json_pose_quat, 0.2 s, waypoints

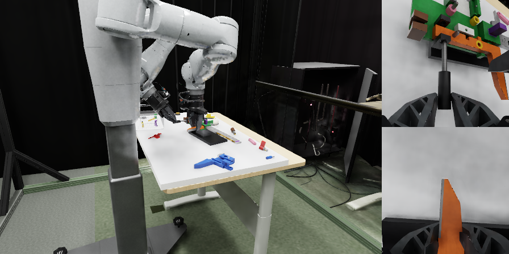R 320 102 64, 1 1 -100, -26 96 1, 23. L 243 198 74, 59 -33 -74, 15 -85 50, 12. Camera -75 -883 422, 33 89 -32, 94 -35 0
{"right": {"position": [0.320, 0.102, 0.064], "rotation": [0.003, -0.133, 0.991, 0.003], "gripper": 0.023}, "left": {"position": [0.243, 0.198, 0.074], "rotation": [0.226, 0.920, 0.151, 0.283], "gripper": 0.012}}

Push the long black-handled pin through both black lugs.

{"right": {"position": [0.321, 0.102, 0.064], "rotation": [0.004, -0.133, 0.991, 0.003], "gripper": 0.000}, "left": {"position": [0.249, 0.200, 0.075], "rotation": [0.225, 0.920, 0.149, 0.285], "gripper": 0.000}}
